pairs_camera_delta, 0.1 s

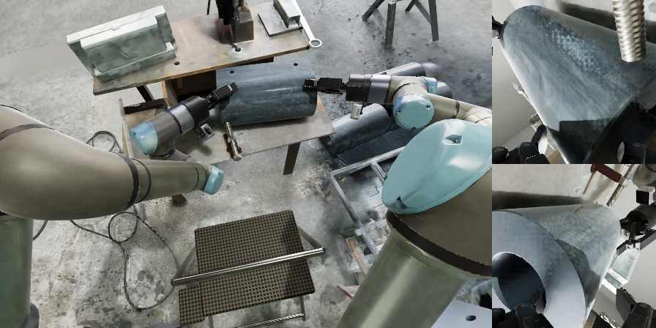R 189 -242 765, -92 -18 36, -39 13 -91, 77. L -54 -226 781, 66 -55 51, -52 17 84, 71. Camera 730, -5 -45 -89

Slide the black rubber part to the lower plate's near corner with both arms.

R: position x=+1 y=+1 z=+1 grip=-1 | L: position x=+2 y=+0 z=-1 rotation rx=+0.1 ry=+0.1 rz=+0.1 grip=-1
